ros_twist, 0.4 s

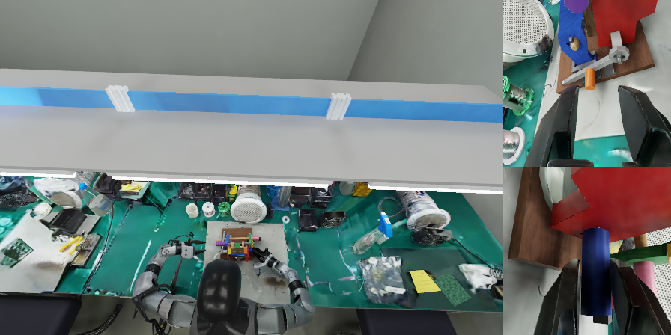R 293 -76 40, 55 78 -31, 43 6 90, 19. L 272 166 97, 31 -85 -43, -86 -5 -51, 30. Camera -48 -66 1090, 64 3 -76, 7 -100 2

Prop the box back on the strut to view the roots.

right_twist: {linear: {x: 0.013, y: 0.001, z: 0.002}, angular: {x: 0.03, y: -0.12, z: 0.00}}
right_gripper: {position: 0.016}
left_twist: {linear: {x: 0.000, y: 0.000, z: 0.000}, angular: {x: 0.00, y: 0.00, z: 0.00}}
left_gripper: {position: 0.031}
